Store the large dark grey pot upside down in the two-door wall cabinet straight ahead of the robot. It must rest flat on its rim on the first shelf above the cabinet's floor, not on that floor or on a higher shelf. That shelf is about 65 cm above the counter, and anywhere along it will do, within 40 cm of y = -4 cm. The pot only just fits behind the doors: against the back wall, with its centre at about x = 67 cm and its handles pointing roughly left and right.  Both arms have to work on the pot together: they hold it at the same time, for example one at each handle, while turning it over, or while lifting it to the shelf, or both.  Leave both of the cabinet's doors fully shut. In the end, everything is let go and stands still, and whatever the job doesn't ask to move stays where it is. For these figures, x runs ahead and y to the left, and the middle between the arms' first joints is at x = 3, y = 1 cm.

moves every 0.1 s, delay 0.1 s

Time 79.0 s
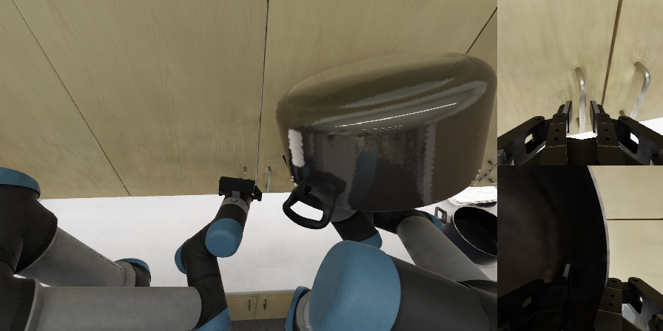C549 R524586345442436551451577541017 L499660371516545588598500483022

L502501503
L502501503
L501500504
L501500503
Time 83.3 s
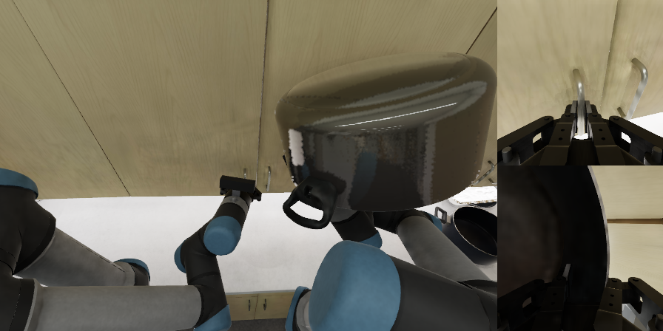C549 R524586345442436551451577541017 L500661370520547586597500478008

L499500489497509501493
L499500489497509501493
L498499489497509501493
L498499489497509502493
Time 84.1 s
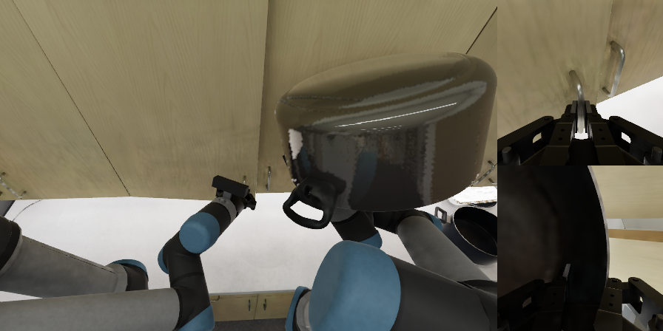C549 R524586345442436551451577541017 L499661363535554577591501458007

L497499489497510501493
L498499493499506500493
L498499494499506501493
L497499493499507501493
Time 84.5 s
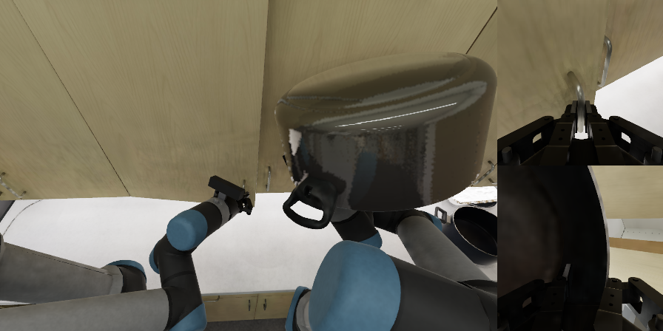C549 R524586345442436551451577541017 L499661359542557571586500449007

L497500490498510502493
L497500490498509501493
L496500491499509501514
L496500490499509501506
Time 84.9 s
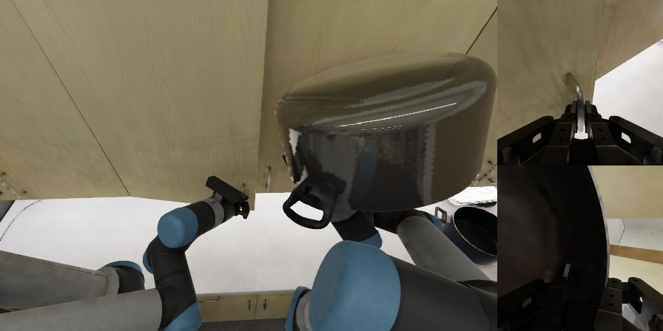C549 R524586345442436551451577541017 L499661356549559564580500439008

L496499490499509501506
L496500490499508501500
L497500494499506501500
L496501493499505501500
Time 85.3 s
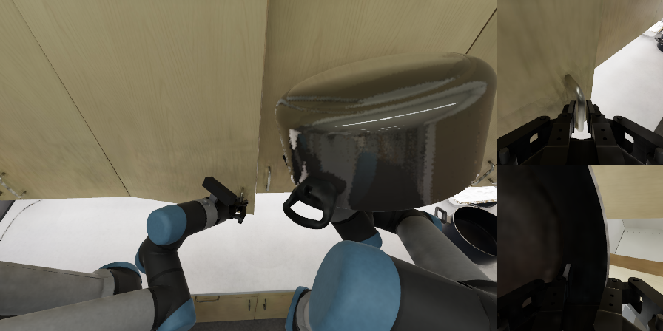C549 R524586345442436551451577541017 L498661352555560558572500431013

L496501492499506501500
L496500490500507501500
L496500490500507501500
L496500490500507501500
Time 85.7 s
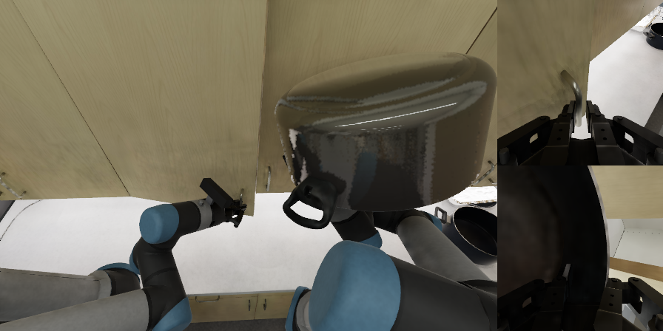C549 R524586345442436551451577541017 L497661349559561553567500426013

L496501492499506501500
L496501492499506501500
L496501491499505501500
L495500490500506501500
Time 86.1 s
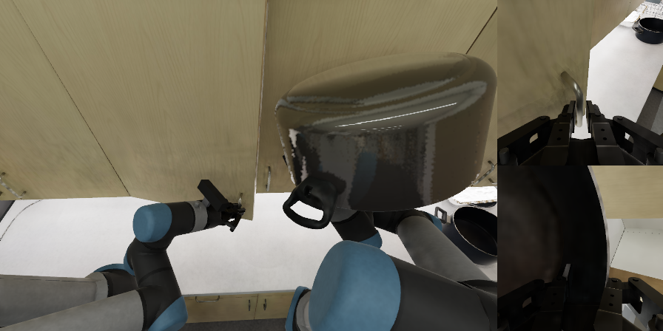C549 R524586345442436551451577541017 L496661345562562548561500421013

L495501490500506501500
L495501490500507501500
L495501490499506501500
L496501492499505501500
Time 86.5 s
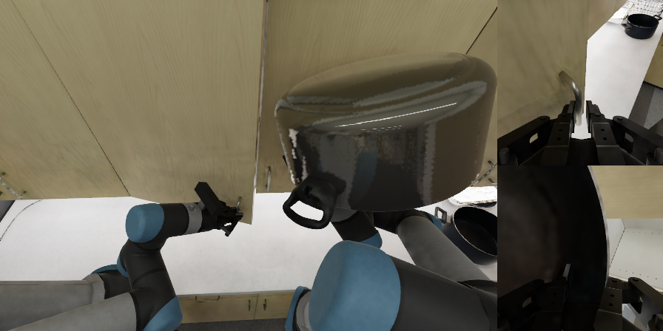C549 R524586345442436551451577541017 L494661341565563543554500416013

L496501492500504501500
L496501492500505500500
L494501491500506500500
L495501490499506500500
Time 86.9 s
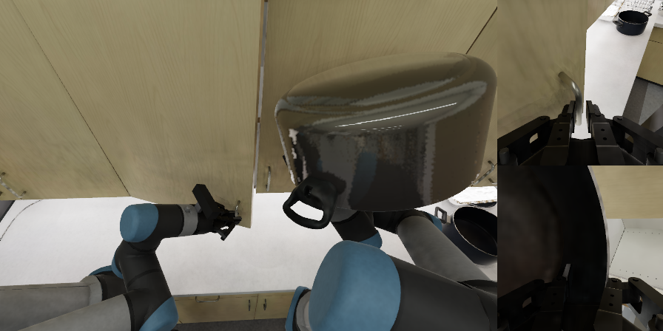C549 R524586345442436551451577541017 L493661338568563538549500413013

L495501490500505501500
L495501490500505501500
L494501490500506501500
L496501493500504501500
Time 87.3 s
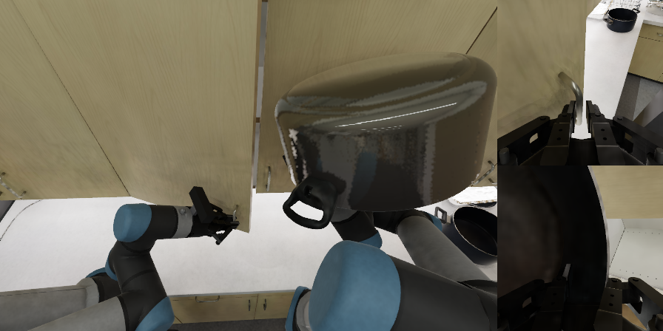C549 R524586345442436551451577541017 L492661334570563533543500410013

L496501493500503500500
L496501493500503500500
L494502490500504500500
L494501490500504500500
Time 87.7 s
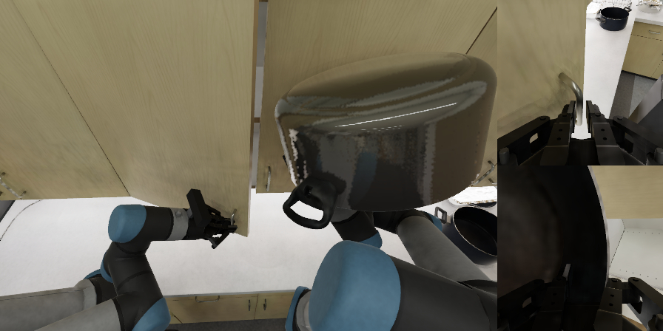C549 R524586345442436551451577541017 L490661331571563530539500408013

L494501490500504500500
L494501491500504500500
L494501491500504500500
L494501490500503500500
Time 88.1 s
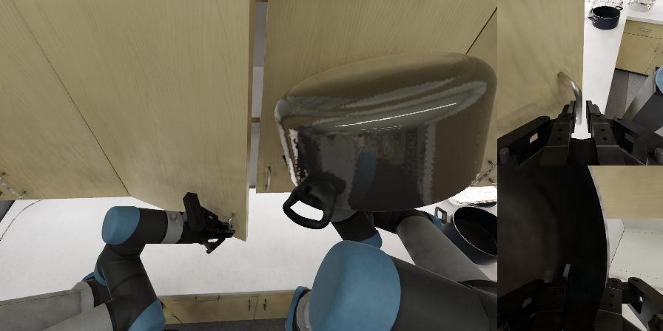C549 R524586345442436551451577541017 L488661328573563527534500406013

L496501493
L496501494500502500500
L495501494500503500500
L494501491500504499500
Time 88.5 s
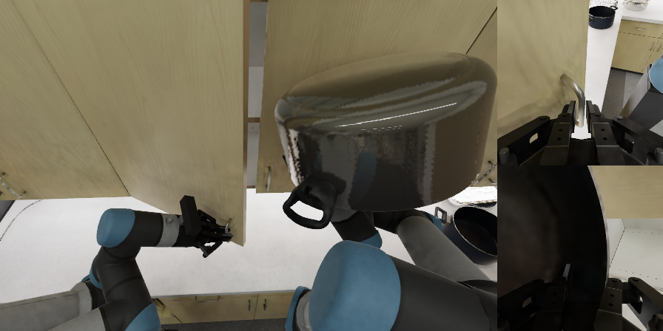C549 R524586345442436551451577541017 L487661325574563524531500405013

L493502490500503499500
L493502490500503499500
L493501491500503500500
L494501491500503500500
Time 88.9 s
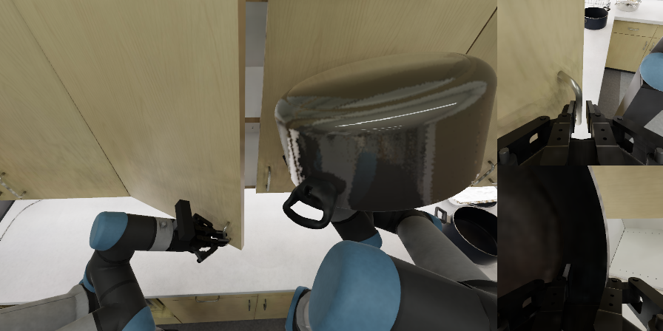C549 R524586345442436551451577541017 L485661322576562521527500404013

L494501491501503500500
L495500494
L495500494500503499500
L495501493500503499500
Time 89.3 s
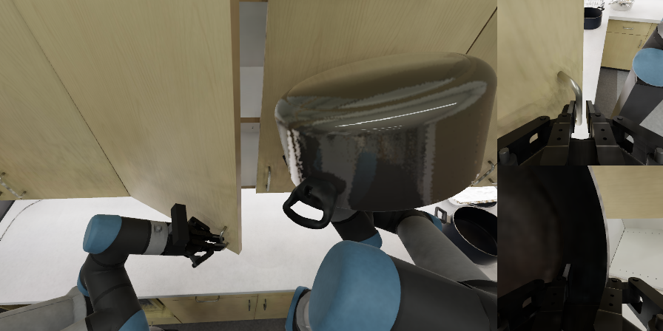C549 R524586345442436551451577541017 L483661319576561519524500403013

L493501491500504499500
L493501491500504499500
L493501491500504499500
L493501491500504499500
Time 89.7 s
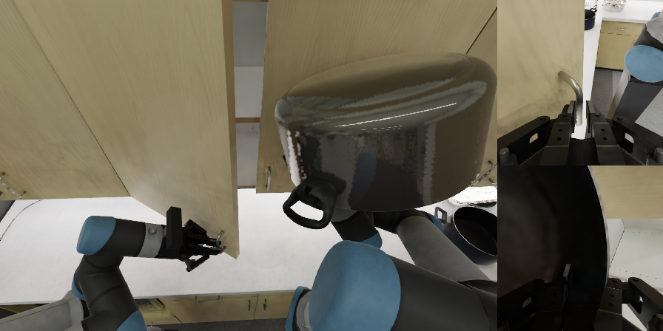C549 R524586345442436551451577541017 L481661316578560516520500402013

L494500492500504499500
L494500493500504499500
L494501493500503498500
L492501492500503498500
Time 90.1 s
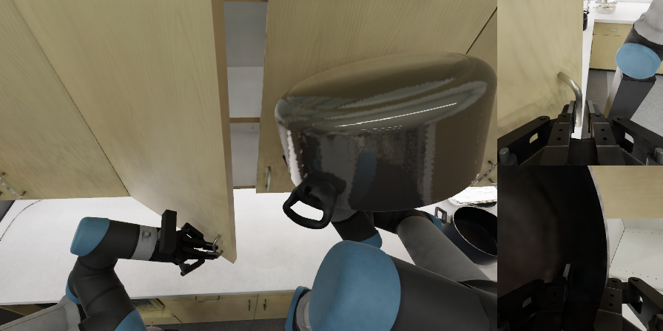C549 R524586345442436551451577541017 L479661313580559512515500401013

L492501492500504498500
L492500491501504498500
L495501494
L494501494500502499500
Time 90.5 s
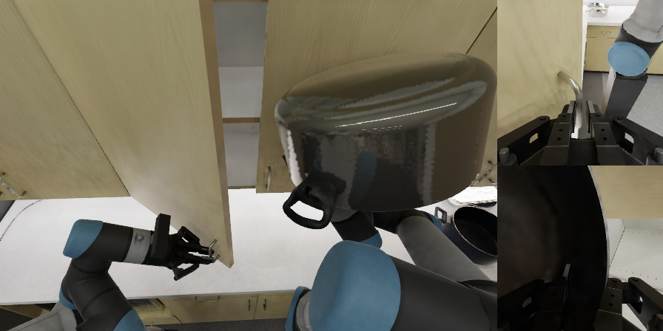C549 R524586345442436551451577541017 L476661310582557509510500401013

L494501494500503499500
L492501492500504498500
L492500492500503497500
L492500493500503497500
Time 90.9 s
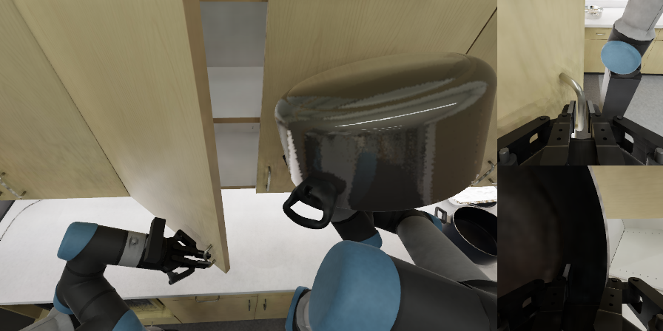C549 R524586345442436551451577541017 L474661307583555506507500400013

L492501493500503498500
L492501493500503498500
L492501492500502498500
L492501492500502498500
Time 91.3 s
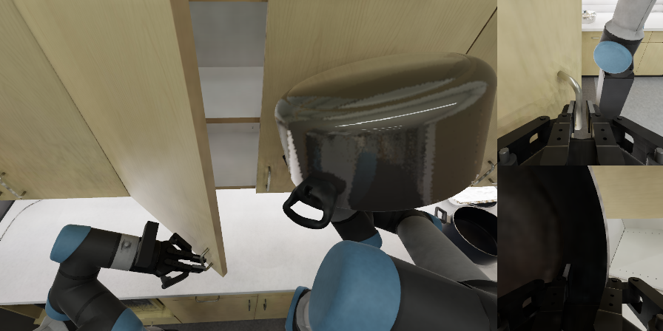C549 R524586345442436551451577541017 L472661304585552503503500400013

L493501494500502498500
L493501494500502498500
L493500494500502498500
L492501492500502498500
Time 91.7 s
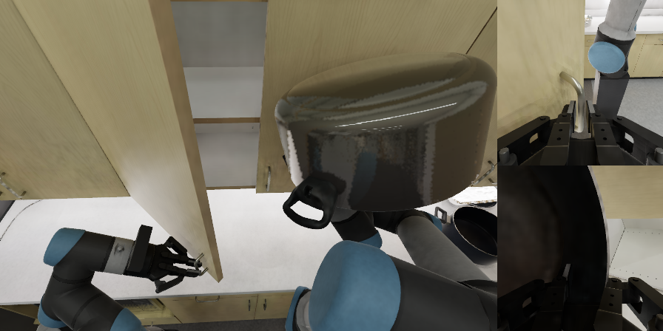C549 R524586345442436551451577541017 L469661302587550500500500400013

L492500493499502498500
L492500493500502497500
L492499494500502498500
L492499494500502498500
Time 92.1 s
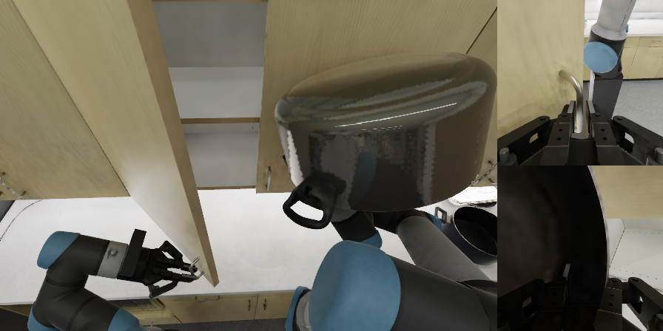C549 R524586345442436551451577541017 L466661299588548498497500400013

L494498496
L494498496500501498500
L493498495
L493498495
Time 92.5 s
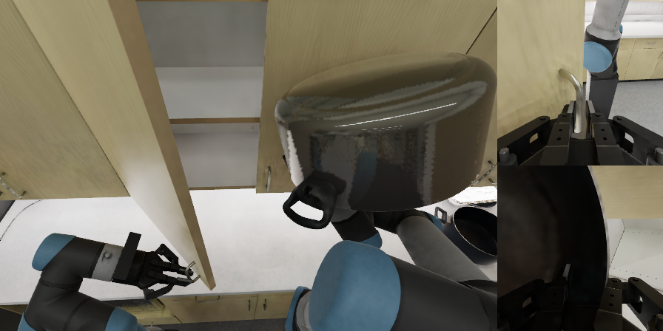C549 R524586345442436551451577541017 L464662297589546496496499400013

L493498495
L492497495501500499500
L493497496
L493497496
